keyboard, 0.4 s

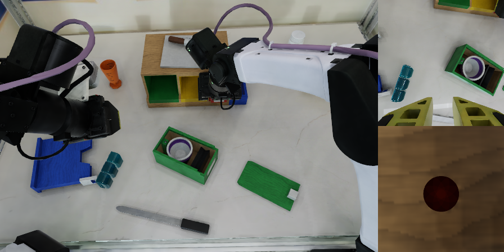R 53 564 472, 1 88 48, 100 -1 1, 53. L -174 410 272, 22 87 44, 97 -26 3, 16. Camera 619, -4 84 54, 100 5 0

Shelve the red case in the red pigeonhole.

R> a2 r2 s7 i1 z6 L> x1
